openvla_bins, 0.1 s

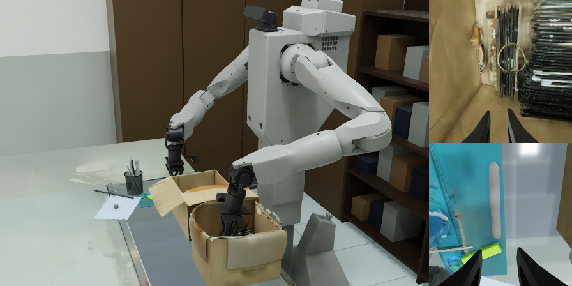R -176 160 2079, -1 95 32, 29 31 -91, 33. L 42 297 1540, -20 94 27, 92 8 39, 16. Camera 974, 0 -94 -34

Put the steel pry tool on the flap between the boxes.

131 139 131 129 127 125 98 128 128 128 128 128 128 46
